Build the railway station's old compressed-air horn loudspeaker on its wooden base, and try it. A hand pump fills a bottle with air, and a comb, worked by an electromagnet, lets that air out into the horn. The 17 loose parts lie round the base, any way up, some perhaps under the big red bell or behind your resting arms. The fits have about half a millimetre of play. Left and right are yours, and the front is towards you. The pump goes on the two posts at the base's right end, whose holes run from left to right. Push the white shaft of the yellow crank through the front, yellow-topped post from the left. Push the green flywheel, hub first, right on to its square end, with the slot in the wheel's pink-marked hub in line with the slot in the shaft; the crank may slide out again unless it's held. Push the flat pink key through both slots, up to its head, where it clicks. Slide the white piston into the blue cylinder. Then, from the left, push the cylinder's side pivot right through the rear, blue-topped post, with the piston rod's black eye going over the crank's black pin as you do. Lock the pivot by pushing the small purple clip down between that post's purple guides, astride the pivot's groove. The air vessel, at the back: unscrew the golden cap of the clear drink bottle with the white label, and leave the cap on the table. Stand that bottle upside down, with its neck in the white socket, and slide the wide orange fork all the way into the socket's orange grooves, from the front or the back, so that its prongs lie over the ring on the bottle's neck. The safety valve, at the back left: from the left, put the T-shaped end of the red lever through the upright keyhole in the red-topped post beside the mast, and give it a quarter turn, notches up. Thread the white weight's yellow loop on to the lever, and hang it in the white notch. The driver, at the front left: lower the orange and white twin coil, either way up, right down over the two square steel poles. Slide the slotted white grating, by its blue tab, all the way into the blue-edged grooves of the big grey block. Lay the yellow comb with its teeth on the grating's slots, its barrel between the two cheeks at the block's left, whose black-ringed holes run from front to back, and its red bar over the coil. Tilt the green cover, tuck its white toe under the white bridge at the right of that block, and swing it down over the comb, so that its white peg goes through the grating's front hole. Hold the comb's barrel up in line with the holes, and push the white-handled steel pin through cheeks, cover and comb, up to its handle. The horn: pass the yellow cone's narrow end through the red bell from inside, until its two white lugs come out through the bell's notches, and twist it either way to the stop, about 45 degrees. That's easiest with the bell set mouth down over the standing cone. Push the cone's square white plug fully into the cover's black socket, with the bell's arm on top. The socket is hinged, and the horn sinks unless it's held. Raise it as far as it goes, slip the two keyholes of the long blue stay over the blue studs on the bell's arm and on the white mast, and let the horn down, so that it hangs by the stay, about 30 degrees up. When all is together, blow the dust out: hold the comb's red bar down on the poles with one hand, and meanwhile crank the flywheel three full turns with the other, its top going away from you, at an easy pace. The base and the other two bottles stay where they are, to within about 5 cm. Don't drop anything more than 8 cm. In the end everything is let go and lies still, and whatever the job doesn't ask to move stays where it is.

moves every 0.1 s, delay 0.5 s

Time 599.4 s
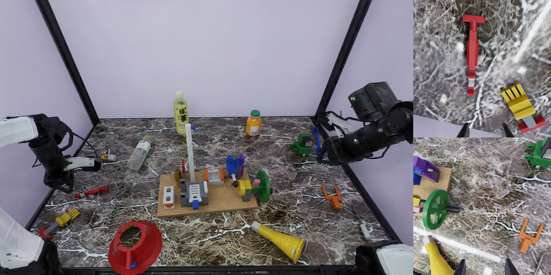C541 R581611353479588542596510527036 L385648355499600496540497409031

L500514500500503498500
L501514500500502498500
L501511500
L501508499
L501506499
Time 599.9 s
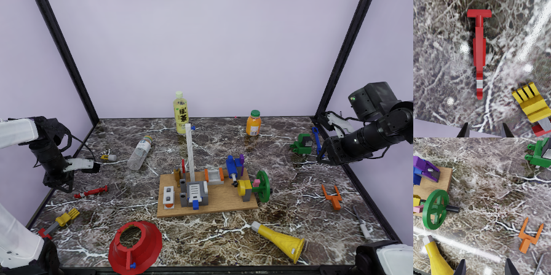C541 R581611353479588542596510527036 L383651357498600498535499406031

L501506499
L501506498
L501506498
L501505498
L501503500
